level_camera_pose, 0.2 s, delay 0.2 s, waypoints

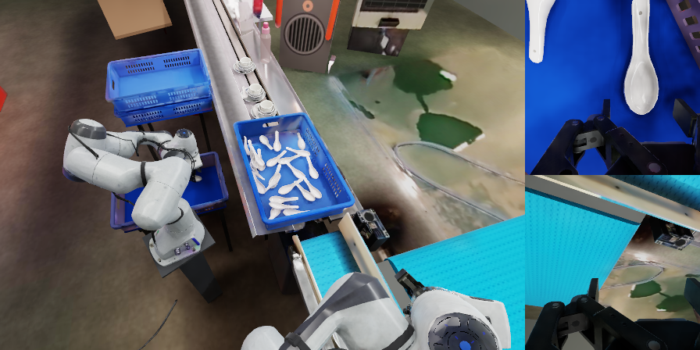R 370 646 127, 42 85 31, -59 0 80, 88. L -368 1228 880, -3 100 0, 28 1 96, 69. Camera 1051, 0 81 59, 100 0 0
R593662282542585531441500580088 L408807470497600500528501596069

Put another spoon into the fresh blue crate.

L408809473494600501526500596069
